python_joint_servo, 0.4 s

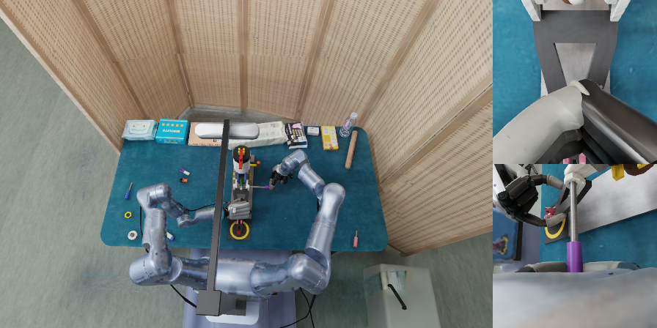R joints 67 -85 52 -56 83 62 -134, 418 -140 114, -60 51 -62, 71 -2 -71, 16, tips -8 104 113, -23 116 143, -29 85 92, -45 83 82, -60 78 70. L joints -74 -97 17 -87 79 59 62, 329 1 61, 41 0 -91, 0 -100 0, 56, tips -1 85 126, 15 131 146, 19 65 66, 34 65 59, 50 71 53. Camera -83 -48 1322, 46 2 -89, 5 -100 0
right.servo_j([1.174, -1.485, 0.902, -0.980, 1.450, 1.083, -2.338])
right.gripper.move(0.016)
right.move_thumb(-0.008, 0.104, 0.113)
right.move_index(-0.023, 0.116, 0.143)
right.move_middle(-0.029, 0.085, 0.092)
right.move_ring(-0.045, 0.083, 0.082)
right.move_little(-0.060, 0.078, 0.070)
left.servo_j([-1.289, -1.694, 0.292, -1.510, 1.376, 1.029, 1.085])
left.gripper.move(0.056)
left.move_thumb(-0.001, 0.085, 0.126)
left.move_index(0.015, 0.131, 0.146)
left.move_middle(0.019, 0.065, 0.066)
left.move_ring(0.034, 0.065, 0.059)
left.move_little(0.050, 0.071, 0.053)

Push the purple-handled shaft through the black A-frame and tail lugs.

right.servo_j([1.232, -1.522, 0.901, -0.961, 1.438, 1.089, -2.287])
right.gripper.move(0.000)
right.move_index(-0.023, 0.115, 0.143)
left.servo_j([-1.289, -1.694, 0.292, -1.510, 1.375, 1.031, 1.085])
left.gripper.move(0.011)
